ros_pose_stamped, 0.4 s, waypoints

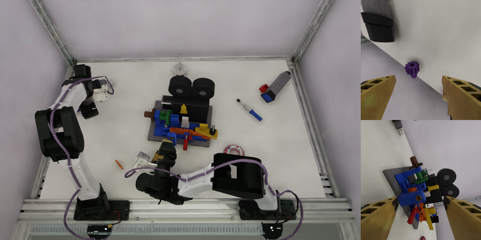R 208 80 115, 99 5 -12, 13 -38 92, 79. L 427 425 84, 28 37 -89, -81 -40 -42, 84. Camera -159 -4 966, 49 2 -87, 0 -100 -2
right_pose: {position: {x: 0.2084, y: 0.0804, z: 0.1150}, orientation: {x: 0.612, y: 0.431, z: 0.560, w: 0.355}}
right_gripper: {position: 0.0791}
left_pose: {position: {x: 0.4267, y: 0.4253, z: 0.0843}, orientation: {x: -0.836, y: 0.494, z: -0.028, w: 0.237}}
left_gripper: {position: 0.0842}

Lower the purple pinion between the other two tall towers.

right_pose: {position: {x: 0.2084, y: 0.0803, z: 0.1151}, orientation: {x: 0.612, y: 0.431, z: 0.560, w: 0.355}}
right_gripper: {position: 0.0798}
left_pose: {position: {x: 0.4372, y: 0.4493, z: 0.0843}, orientation: {x: -0.842, y: 0.457, z: -0.028, w: 0.284}}
